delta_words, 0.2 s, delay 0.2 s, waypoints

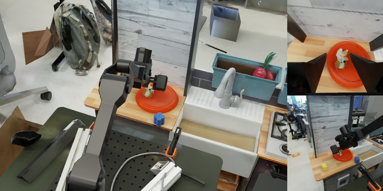R 19 905 1022, 16 75 65, 97 -1 -23, 63. Camera 982, 1 69 72, 100 -1 0

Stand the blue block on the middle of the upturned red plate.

R up 13 near 1 tipaway 0 open 1
